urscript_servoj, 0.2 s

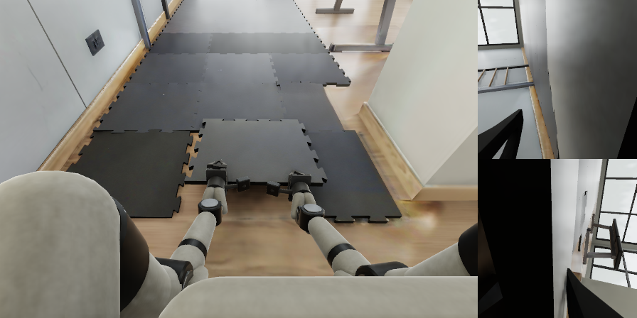R joints 1 -2 -8 -62 -88 8 10, 622 -141 95, 95 -1 -32, 32 0 95, 23. L joints 0 -1 -8 -63 -89 5 10, 635 131 114, 96 -4 -28, -28 1 -96, 61. Torso joints 11. Base. Camera 64 60 750, 70 0 -71, 0 -100 0
servoj([0.0234, -0.0278, -0.1336, -1.0894, -1.5336, 0.1448, 0.1720]) # right
rq_move(191) # right
servoj([-0.0022, -0.0239, -0.1335, -1.0970, -1.5462, 0.0940, 0.1783]) # left
rq_move(83) # left
set_torso([0.011])
set_base([0.000, 0.000, 0.0000])

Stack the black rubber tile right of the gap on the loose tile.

servoj([0.0312, -0.0215, -0.1345, -1.1055, -1.5315, 0.1455, 0.1624]) # right
rq_move(255) # right
servoj([-0.0022, -0.0245, -0.1335, -1.0898, -1.5472, 0.0958, 0.1783]) # left
rq_move(86) # left
set_base([0.000, 0.000, 0.0006])
